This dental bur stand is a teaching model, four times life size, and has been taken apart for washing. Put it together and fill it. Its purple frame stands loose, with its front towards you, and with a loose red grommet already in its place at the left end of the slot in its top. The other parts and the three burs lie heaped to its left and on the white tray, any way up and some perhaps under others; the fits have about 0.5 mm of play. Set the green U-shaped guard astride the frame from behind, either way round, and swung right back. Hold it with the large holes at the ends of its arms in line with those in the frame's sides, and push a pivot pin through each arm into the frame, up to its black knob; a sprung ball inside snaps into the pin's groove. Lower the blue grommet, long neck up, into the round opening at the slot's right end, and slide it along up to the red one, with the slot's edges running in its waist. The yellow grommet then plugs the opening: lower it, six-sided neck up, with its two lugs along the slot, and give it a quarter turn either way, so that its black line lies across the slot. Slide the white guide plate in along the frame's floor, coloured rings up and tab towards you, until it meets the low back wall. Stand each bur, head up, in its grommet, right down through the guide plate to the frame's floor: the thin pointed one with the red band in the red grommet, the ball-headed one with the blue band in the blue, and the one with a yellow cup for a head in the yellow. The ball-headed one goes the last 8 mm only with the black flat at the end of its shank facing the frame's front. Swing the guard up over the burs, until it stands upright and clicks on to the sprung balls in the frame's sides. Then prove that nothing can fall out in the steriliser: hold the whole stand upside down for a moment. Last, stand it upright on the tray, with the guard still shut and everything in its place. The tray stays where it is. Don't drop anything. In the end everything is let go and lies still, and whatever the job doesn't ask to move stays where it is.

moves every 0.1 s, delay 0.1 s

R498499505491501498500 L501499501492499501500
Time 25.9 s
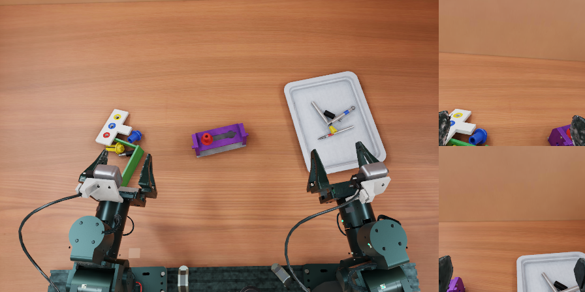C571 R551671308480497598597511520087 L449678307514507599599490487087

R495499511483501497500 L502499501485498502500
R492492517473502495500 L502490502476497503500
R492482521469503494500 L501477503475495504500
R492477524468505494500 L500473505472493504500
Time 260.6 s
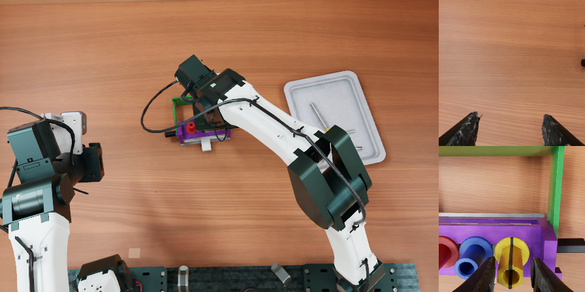C571 R492709336497598520599501513025 L428680309497582557600500506045

R501482495
R501472495 L509498512500506500485
R501463494 L519497523501512499485
R499464495502500503500 L519495524502511500492
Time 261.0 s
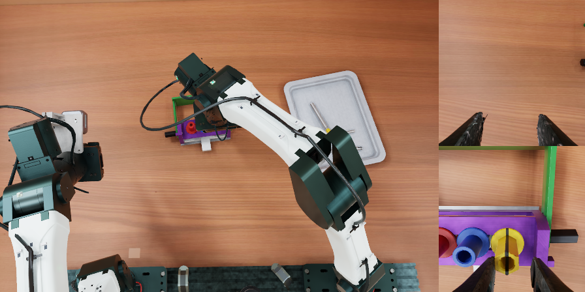C571 R494706335499598517599499513025 L430681312500583556600499502031

R507464501505502504500 L523494525503513500500
R516467505506503504500 L527493528504515500500
R522471506505503504500 L528495530503516500500
R533473507505505503500 L531497528503516500500
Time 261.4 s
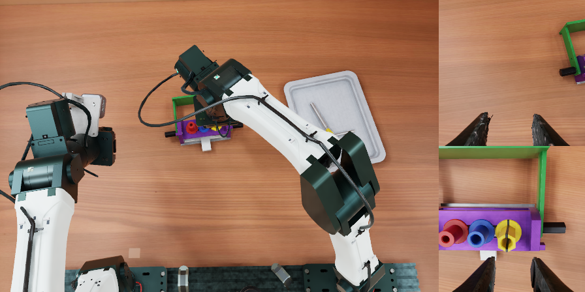C571 R494698335496598521599501512025 L437680319507582557599499490030

R541476506505505502500 L534497528503516500500
R540478503505504501500 L533497526503516500500
R540477501505504501500 L535498524503516500500
R541477500505504501500 L537500523503516500500
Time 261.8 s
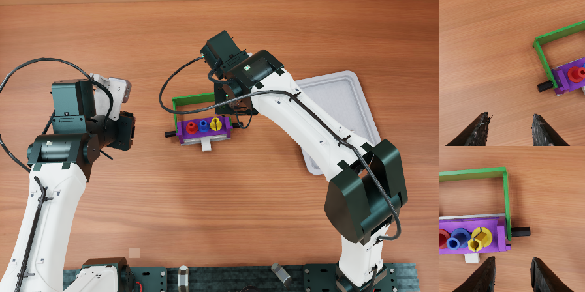C571 R505691339495596527600504506025 L447680328517581556596498474030

R540480499505504501500 L537500522503515499500
R541481497506504501500 L537501520503515499500
R542482495506504500500 L539502519503515499500
R541483493505504500500 L539502517503515499500
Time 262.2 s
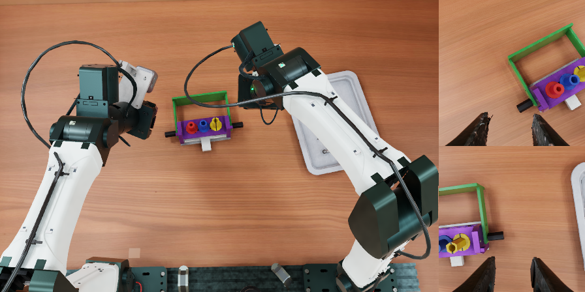C571 R518684341494594534600506499025 L461682336527579554591498458030

R541483493505504500500 L540503515503515499500
R542484490505504500500 L541504514503515499500
R540487489505504499500 L540504513503514499500
R541487487506504499500 L541505511502514499500
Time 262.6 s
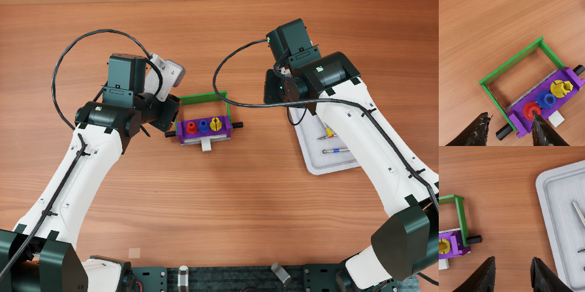C571 R530678340496592540600508494025 L472684340535578551584497446030

R541488486506505499500 L543506509502514499500
R540490485505505498500 L541506508503514499500
R540491483505505498500 L542507506503514499500
R540493481505505498500 L542508505503514499500
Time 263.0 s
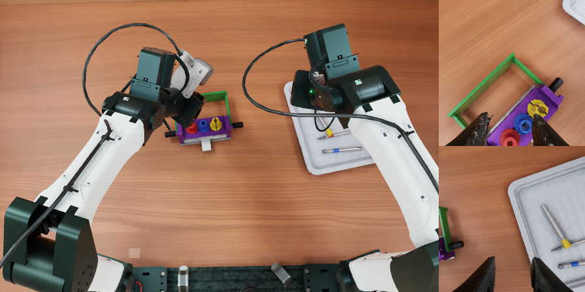C571 R542673338498588547599508487025 L485686342543577547576497435030

R538494481505505498500 L541508504502513499500
R538494479506505497500 L542509501502513499500
R538497477505505497500 L543509500502514499500
R537499476504506497500 L542509499502513499500
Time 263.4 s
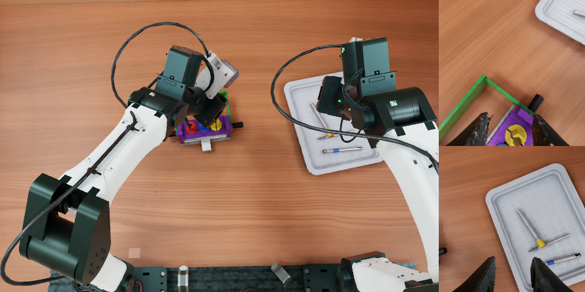C571 R554669334503584554598509481025 L499690343549577542567497426030

R536499475505506496500 L542510497503513499500
R535501473505506496500 L542511496503513499500
R533503473505506496500 L540512494502513499500
R533504472505507495500 L540513493502513499500
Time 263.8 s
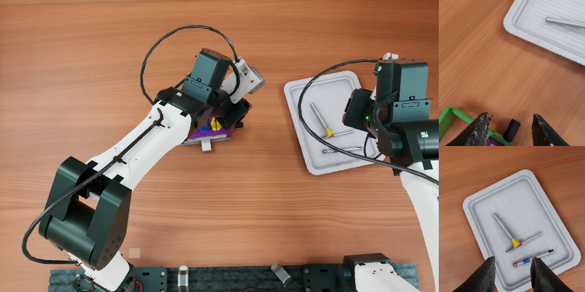C571 R566667327510580560596508473025 L512693342555575536557498418030

R533507470505507495500 L541513492502513498500
R531508470504507495500 L540512491502512498500
R530509468504507494500 L540514488501513498500
R529511468504508494500 L540514486502513498500
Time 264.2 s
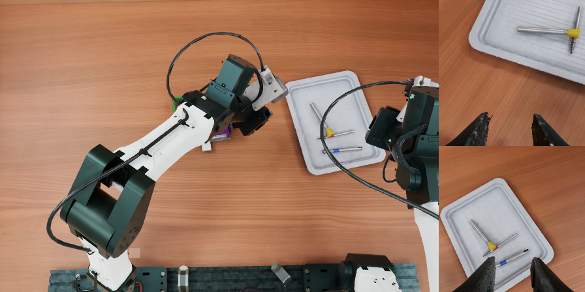C571 R577666319520573565593507464025 L524698339560574530547498412030

R527513468504508494500 L538514487502512499500
R524514470503507494500 L538515484501512499500
R522516471503507494500 L539516483502512498500
R519517473502507494500 L537515483502512498500
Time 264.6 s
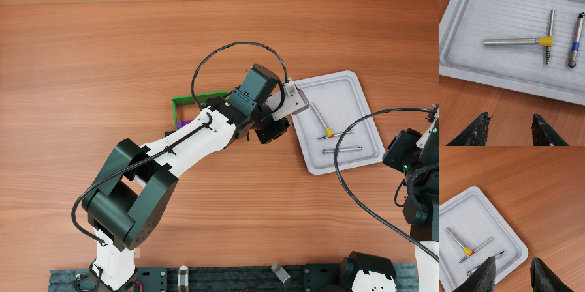C571 R587666310531566568589505455025 L536702334564573524536498407030

R514517478501505495500 L536517480501512499500
R511515482500504496500 L535517480501512499500
R509514486499503497500 L533515481502511498500
R505514490498502498500 L522511487501508499500
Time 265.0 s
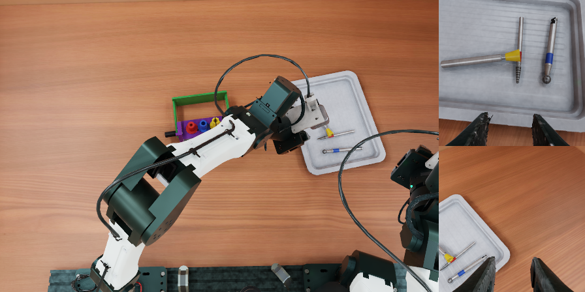C571 R592667303540560569586503449025 L548707328567572517526498403030

R502512494 L518510489501507499500
R500512496 L517508491501507499500
R500512497 L518510489501507499500
R500511497 L517510487501507499500
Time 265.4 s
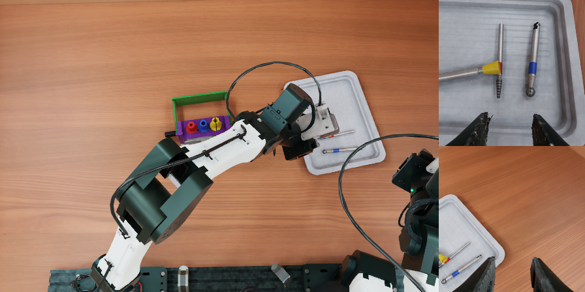C571 R593668302541559569585502448025 L553710325568572513520499402030

R500511497 L514509490501506499500
R500508498 L511507492501505499500
R500505498 L511506494501504499500
R500502499 L511506493501505499500
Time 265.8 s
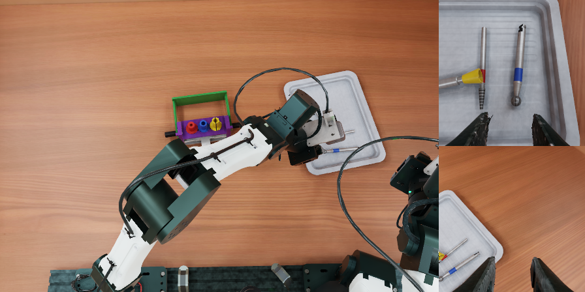C571 R593670301541561568585501448025 L556712322569572510516499401030

L511507493501505499500
L511507493501505499500
L509506494501504499500
L507505496501503499500
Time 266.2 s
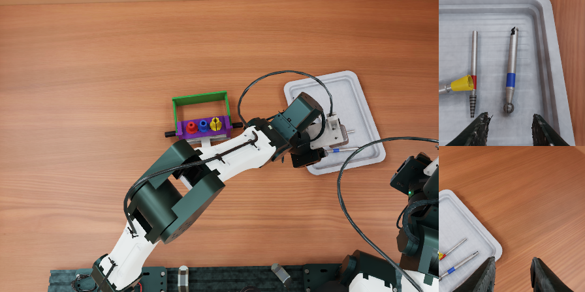C571 R593670301542561568585500447025 L558713320569572509514499401030

L505504497
L504504498
L504505497
L504505497
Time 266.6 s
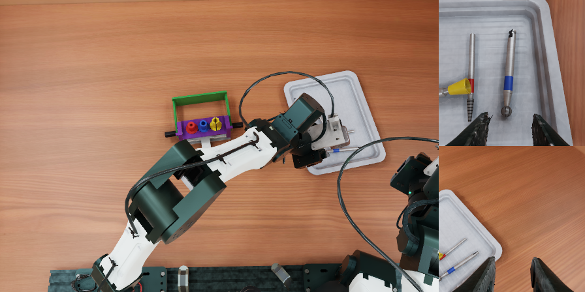C571 R593670301542561568585500447025 L559713320570571509513499401030

L503504497
L502502498
hold
hold
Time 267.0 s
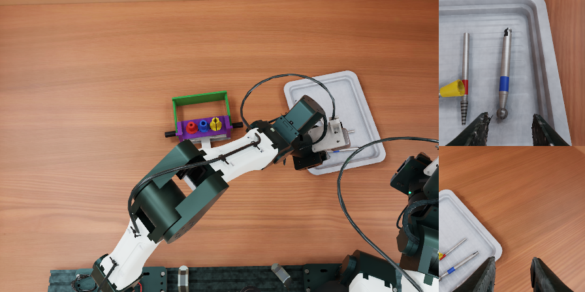C571 R593670301542561568585500447025 L560714319570571508512499401030

hold
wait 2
L503505504
L507510507499501501500
L509512507
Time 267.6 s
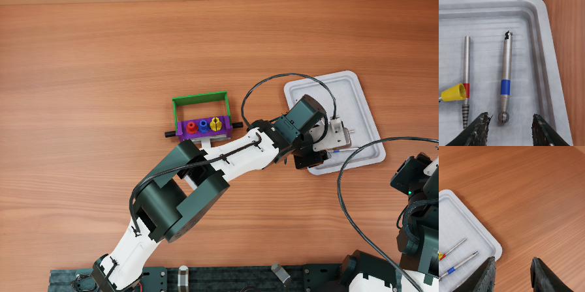C571 R593670301542561568585500447025 L561714320571570508511500401030

L509513505500500501500
L504509502
L504507501
L505505502
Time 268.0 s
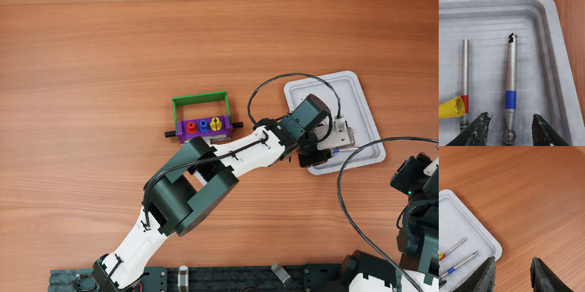C571 R593670301542561568585500447025 L564718321570571507510499401030

L506506503
L503505502
L503506502
L503506502
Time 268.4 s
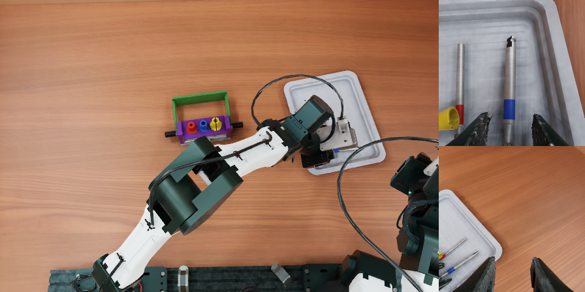C571 R593670301542561568585500447025 L566719321571571506509500400030

L505507503
L503506502
L501504503
L499502503
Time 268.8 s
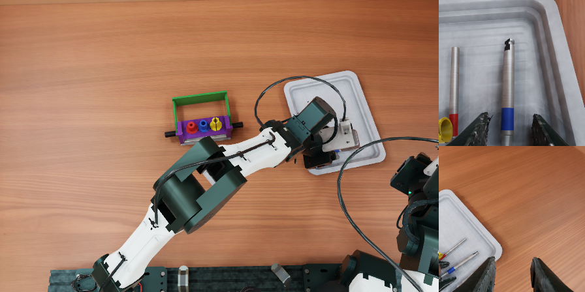C571 R593670301542561568585500447024 L568721321571570506509500400030

L498502503
L498502503
L498502503
L498502502
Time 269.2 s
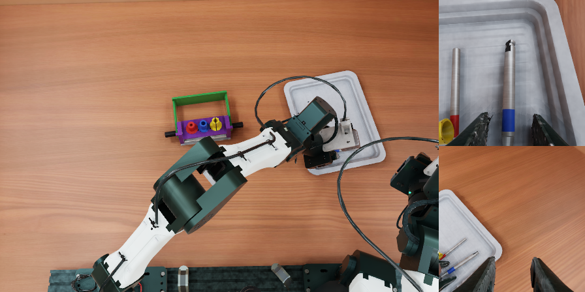C571 R593670301542561568585500447024 L568721322571570506509500400030

L498502502
L499501501
hold
hold
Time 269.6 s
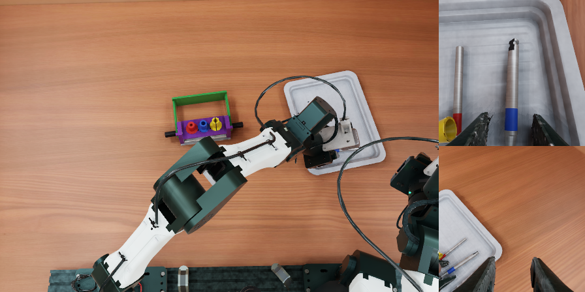C571 R593670301542561568585500447024 L567721322570571507511500401030

hold
L499501500500500500470
L499501500500500500470
L499501500499500500491
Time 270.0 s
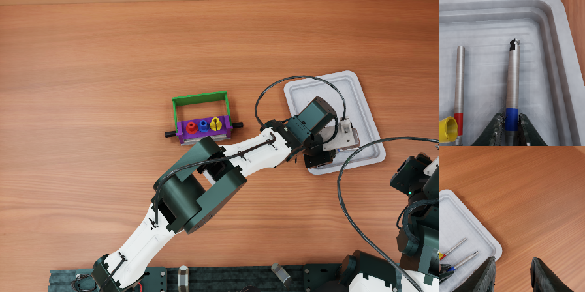C571 R593670301542561568585500447024 L568721322570571508511500401009

L499502499499500501493
L499501499499500500493
L499501499499500500493
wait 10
L499497499
L499494499
L499482499
L499469500
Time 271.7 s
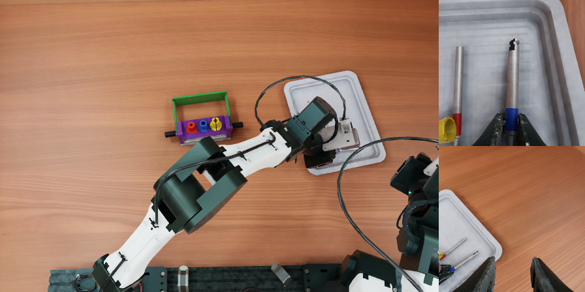C571 R593670301542561568585500447024 L568721322570571507511499401009

L493458503496494499492
L487449507492489497492
L480445511485479495492
L472442515479472493492
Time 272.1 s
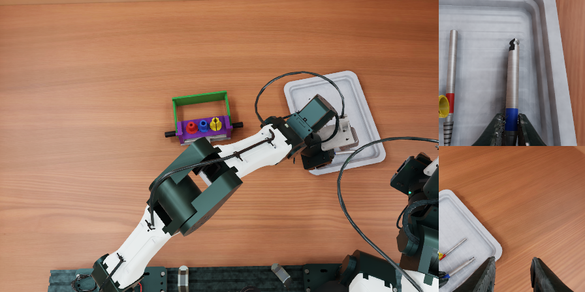C571 R593670301542561568585500447024 L564718320566575503516490402009

L464447515474467493492
L461456511470465494492
R492500513500496500500 L461462508468464495492
R483500526501492499500 L461463506468464494492
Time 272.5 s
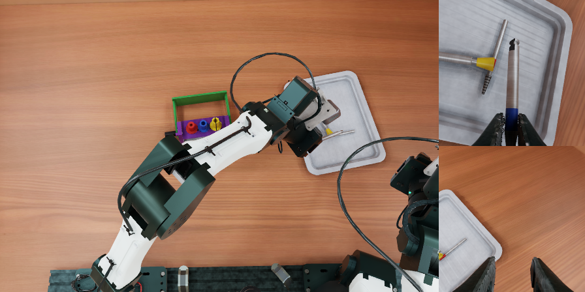C571 R593670301542560568585500448024 L552707325566575505546464419009

R472502539501489498500 L462462507468464494492
R467504542500489498500 L461462507468464494492
R463505538500491498500 L462464507469464494492
R462504535501492498500 L462466506468464494492
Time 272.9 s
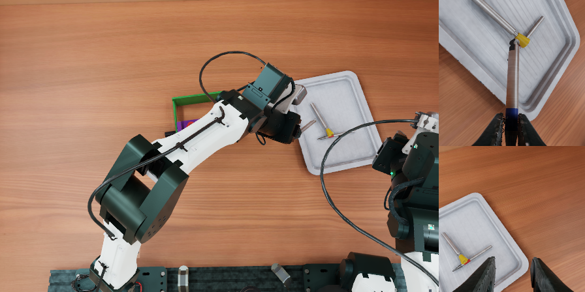C571 R583671314531559575593500463024 L539702327566575504569442458009

R458501532504492498500 L462468505468464494492
R457501529504493498500 L461468505468464494492
R453503524504493499500 L461470505469464495492
R452504521504494499500 L461470505469464495492
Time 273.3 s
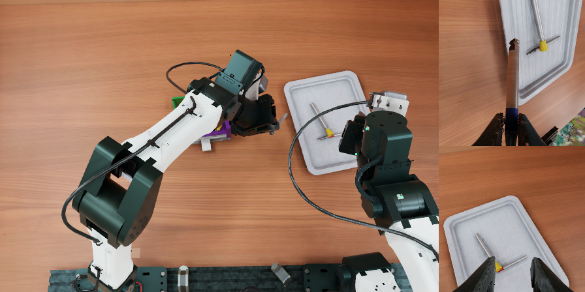C571 R566674325520558579597498477024 L525697330566575502575434509009

R450503517505494499500 L462472505469465495492
R449504513504494499500 L462473505469465495492
R448504509504494499500 L463474505470465495492
R448504506505494500500 L463472506471465495492
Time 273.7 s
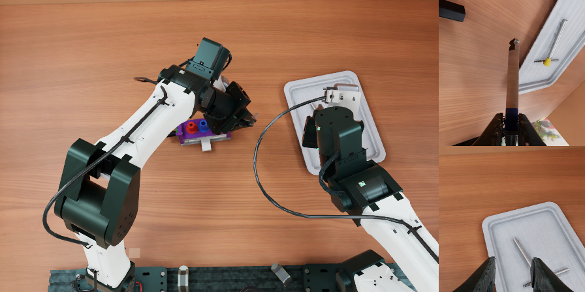C571 R548677331510555583599498490024 L512694331566575499562446557009

R447503502506494501500 L463472506471465495492
R446503499506494501500 L463472508472464495492
R447506494505494501500 L466472509474466495492
R447507491505494501500 L468472510475467495492
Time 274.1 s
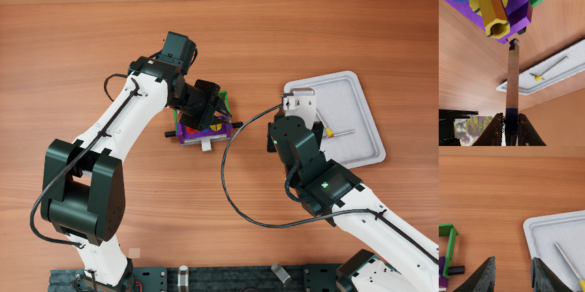C571 R528680331499551586600498503024 L498693332567575497533474591009

R448506487505494501500 L473474510480472496492
R449507484505494501500 L475479511484476497492
R450507480505495502500 L479489512493484498492
R451507478505495503500 L484497510498490498492
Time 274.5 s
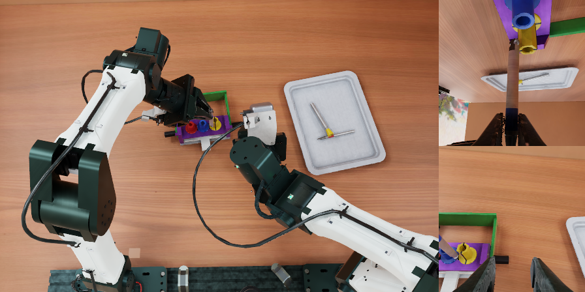C571 R507685324486548587599498516024 L488691334569572498503499600009

R455506476505495503500 L492497504500495498492
R459505477505496503500 L496498502
R469502481504498503500 L498498499
R477501486504499503500 L498498499
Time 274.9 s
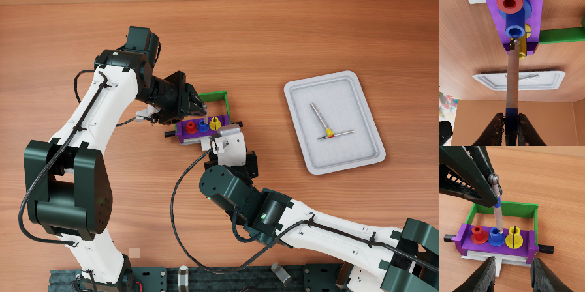C571 R495689317478545587597499525024 L486691335570572500500500600009

R486495493504501503500 L498498499
R492495497503502502500 L498498499
R495495499502502502500 L498496500
R496495500502502502500 L498495500
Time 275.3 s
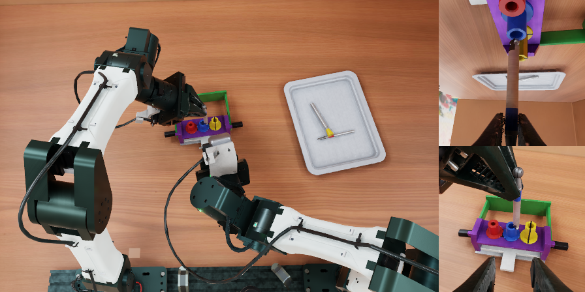C571 R491689314476543587596500527024 L486691335570571500499500600009

R495495500 L499495500
R495495500 L500495500
R496495500 L500496500
R496494501 L500496500
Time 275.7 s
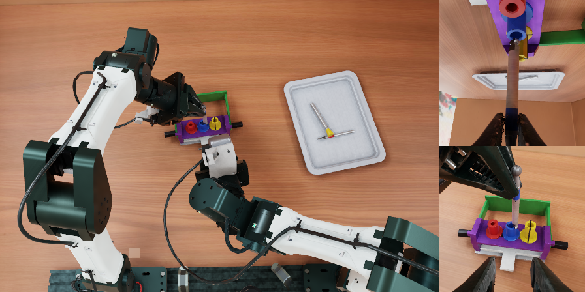C571 R491690314477543587597500526024 L486691335570571501499500600009

R496494501 L500498500
R497496501
R499499500
hold
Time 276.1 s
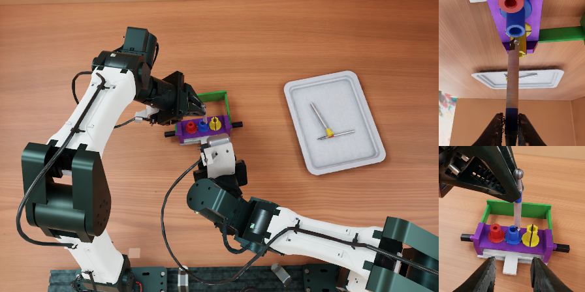C571 R490688314477541588597501525024 L486690335570571501499499600009

hold
L497500501
L494500501501499500492
L494500502
L496500501
hold
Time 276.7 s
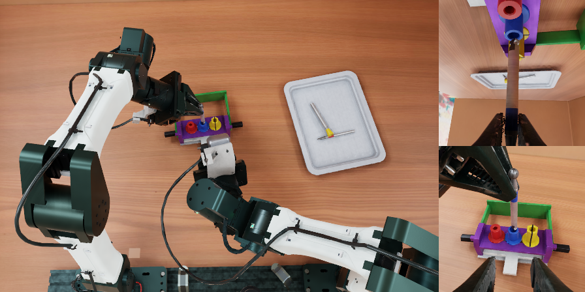C571 R490688314477541588597501525024 L484690335570571502497499600009

hold
hold
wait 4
L500500500500500500492
L500502500
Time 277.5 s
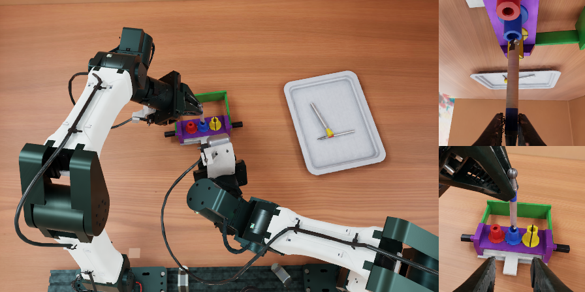C571 R490688314477541588597501525024 L484690335570571503498499600009

L500502500
L500503500
L500504499498499500492
L500504499
